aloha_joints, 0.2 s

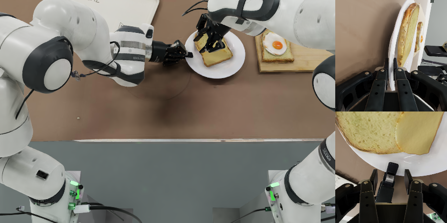R joints 33 5 -8 -129 41 138 61, 474 -92 81, -4 45 -89, -91 -39 -16, 45. L joints -27 21 -13 -126 -115 141 59, 464 -56 28, 16 -88 -45, 8 -44 89, 10. Camera -211 16 1063, 40 1 -92, 0 -100 -1
[-0.470, 0.361, -0.231, -2.203, -2.005, 2.452, 1.036, 0.11, 0.572, 0.086, -0.137, -2.258, 0.709, 2.405, 1.056, 0.51]

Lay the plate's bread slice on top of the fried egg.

[-0.470, 0.361, -0.231, -2.203, -2.005, 2.453, 1.036, 0.00, 0.582, 0.099, -0.126, -2.265, 0.726, 2.432, 1.076, 0.51]
